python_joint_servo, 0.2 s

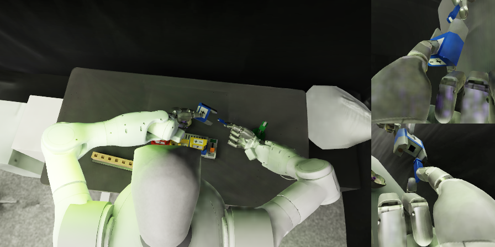R joints 81 -54 -45 76 32 44 21, 433 -224 127, 25 86 45, -33 -36 87, 9, tips -46 -82 194, -44 -98 193, -29 -73 101, -9 -77 96, 10 -85 87. L joints 92 -28 -16 98 11 -40 -23, 452 -101 180, 7 -94 -34, 40 34 -85, 29, tips -45 78 195, -46 117 196, -23 80 98, -2 81 92, 15 86 84. Camera 33 -36 1199, 35 -1 -94, 1 -100 1
right.servo_j([1.409, -0.947, -0.782, 1.335, 0.551, 0.767, 0.372])
right.gripper.move(0.009)
right.move_thumb(-0.046, -0.082, 0.194)
right.move_index(-0.044, -0.098, 0.193)
right.move_middle(-0.029, -0.073, 0.101)
right.move_ring(-0.009, -0.077, 0.096)
right.move_little(0.010, -0.085, 0.087)
left.servo_j([1.608, -0.490, -0.288, 1.714, 0.195, -0.706, -0.400])
left.gripper.move(0.029)
left.move_thumb(-0.045, 0.078, 0.195)
left.move_index(-0.046, 0.117, 0.196)
left.move_middle(-0.023, 0.080, 0.098)
left.move_ring(-0.002, 0.081, 0.092)
left.move_little(0.015, 0.086, 0.084)

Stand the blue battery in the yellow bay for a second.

right.servo_j([1.409, -0.965, -0.692, 1.420, 0.551, 0.660, 0.323])
right.gripper.move(0.000)
left.servo_j([1.596, -0.478, -0.275, 1.716, 0.215, -0.726, -0.388])
left.gripper.move(0.000)
left.move_thumb(-0.046, 0.077, 0.196)
left.move_index(-0.045, 0.117, 0.195)
